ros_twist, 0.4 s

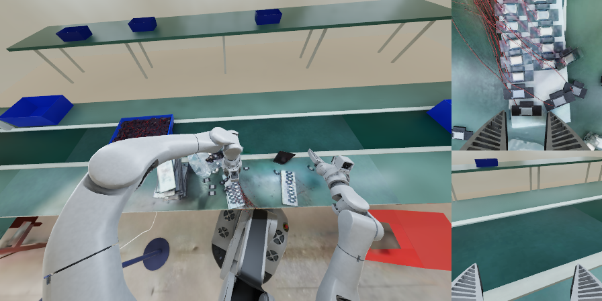R 516 -200 124, 90 5 -44, 4 -100 -3, 119. L 255 240 34, 0 0 -100, -50 87 0, 50. Base. Camera 11 143 774, 45 23 -86, 38 -93 -5

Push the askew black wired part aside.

right_twist: {linear: {x: 0.000, y: 0.000, z: 0.000}, angular: {x: 0.00, y: 0.00, z: 0.00}}
right_gripper: {position: 0.119}
left_twist: {linear: {x: -0.002, y: -0.003, z: -0.001}, angular: {x: -0.02, y: -0.01, z: 0.02}}
left_gripper: {position: 0.050}
cmd_vel: {linear: {x: 0.000, y: 0.000}, angular: {z: 0.000}}
